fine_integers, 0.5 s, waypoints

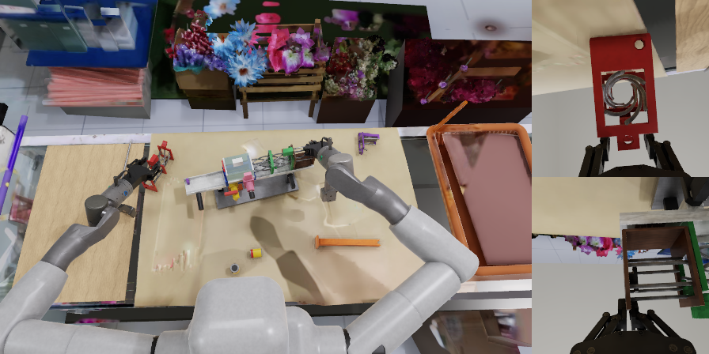R 565 -196 170, 69 15 -70, -21 98 0, 4. L 556 322 96, 80 -31 -51, 37 93 1, 42. Camera 41 -40 1125, 40 -1 -92, -3 -100 -1
56501,-19564,17017,-2454,23420,1019,393,55584,32192,9632,4046,20688,-2157,4234

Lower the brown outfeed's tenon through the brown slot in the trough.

56461,-19563,16183,-2469,23448,1016,0,55584,32195,9631,4044,20689,-2156,4264
